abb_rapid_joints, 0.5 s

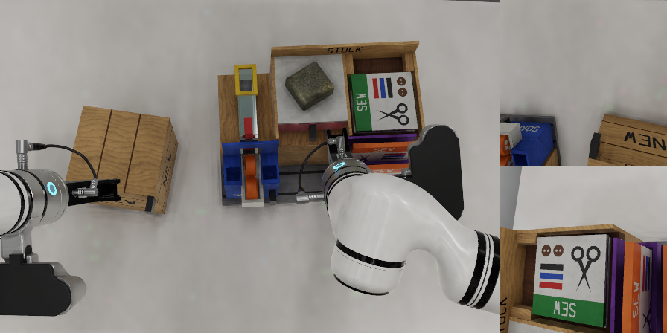R joints 57 103 -136 -92 30 83 158, 418 -88 104, 49 -1 -87, -86 -17 -48, 0. L joints -42 -59 140 110 -67 -51 114, 354 194 137, 31 -22 -93, -2 97 -24, 0. Camera 165 10 905, 28 1 -96, 5 -100 0
T_ROB_R: MoveAbsJ [56.6,102.5,-135.6,-92.0,29.9,83.4,158.3], vmax, fine, tool0;
T_ROB_R: g_MoveTo 0.0;
T_ROB_L: MoveAbsJ [-42.1,-59.3,139.7,109.9,-67.0,-51.3,114.1], vmax, fine, tool0;
T_ROB_L: g_MoveTo 0.0;

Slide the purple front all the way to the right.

T_ROB_R: MoveAbsJ [55.1,100.9,-135.7,-93.2,30.1,82.7,157.7], vmax, fine, tool0;
T_ROB_L: MoveAbsJ [-15.3,-59.7,137.6,113.6,-54.9,-24.8,115.1], vmax, fine, tool0;
